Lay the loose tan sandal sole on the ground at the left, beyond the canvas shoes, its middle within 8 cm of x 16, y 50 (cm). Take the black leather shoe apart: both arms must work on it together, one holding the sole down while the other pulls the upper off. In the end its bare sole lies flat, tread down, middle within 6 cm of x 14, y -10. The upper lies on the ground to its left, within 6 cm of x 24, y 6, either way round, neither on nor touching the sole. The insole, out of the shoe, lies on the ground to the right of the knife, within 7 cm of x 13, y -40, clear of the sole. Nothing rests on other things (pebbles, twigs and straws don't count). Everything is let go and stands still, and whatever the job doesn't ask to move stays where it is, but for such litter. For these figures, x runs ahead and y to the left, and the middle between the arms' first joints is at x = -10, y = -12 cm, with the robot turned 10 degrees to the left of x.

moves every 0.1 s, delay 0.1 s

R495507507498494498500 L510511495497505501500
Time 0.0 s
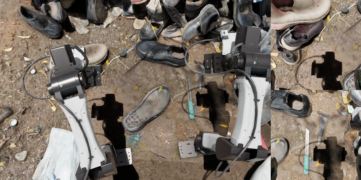C571 R577696343490588546599506511098 L451689335498589546599497511098

R490515514497489497500 L519522491495511502500
R489519518496486496500 L524526488494514503500
R486522522496483494500 L526524486495516505500
R485521524496482494500 L525520487497517506500
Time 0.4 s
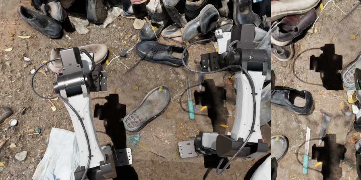C571 R575701346488590541598505519098 L458698333503592538600496501098

R486519523497482494500 L523520487497516506500
R487520523497482494500 L523522487497516506500
R487519523498481493500 L524524488496516506500
R487518522498482494500 L522523488496515505500
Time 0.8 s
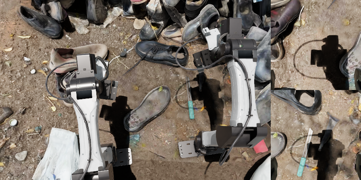C571 R570707353485593534594502535098 L468707329506595531599499484098

R487519522497482493500 L522523488496516505500
R487519523497481493500 L523525488496516505500
R487516523498482493500 L522523488497516505500
R487514525499481493500 L523524487496516505500
